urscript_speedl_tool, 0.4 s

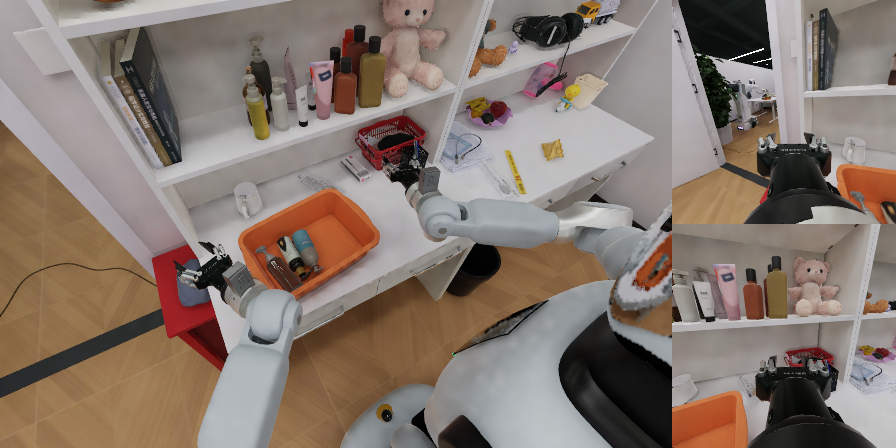R 172 624 743, -23 17 96, 97 2 23, 56. L -352 629 401, -79 18 59, 61 7 79, 68. Camera 895, 0 79 61, 100 0 0

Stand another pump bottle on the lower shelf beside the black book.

speedl(in_tool([-0.003, 0.008, -0.001, -0.01, 0.01, -0.01]), a=5) # right
rq_move(111) # right
speedl(in_tool([-0.103, 0.179, -0.004, -0.17, -0.58, -0.03]), a=5) # left
rq_move(50) # left
